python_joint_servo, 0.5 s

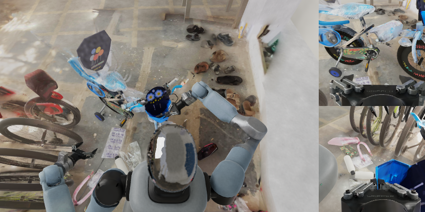R joints 13 52 -46 78 31 3 -74, 469 4 614, -25 70 -66, 86 47 18, 3. L joints 106 -63 -86 -114 -22 25 59, 298 459 559, 75 -30 -59, -38 -93 -2, 104. Camera -137 35 1660, 55 0 -83, 1 -100 1
right.servo_j([0.233, 0.909, -0.800, 1.366, 0.545, 0.045, -1.285])
right.gripper.move(0.003)
left.servo_j([1.845, -1.095, -1.501, -1.983, -0.385, 0.431, 1.023])
left.gripper.move(0.104)

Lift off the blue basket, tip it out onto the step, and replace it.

right.servo_j([0.271, 0.901, -0.799, 1.389, 0.580, -0.051, -1.350])
right.gripper.move(0.000)
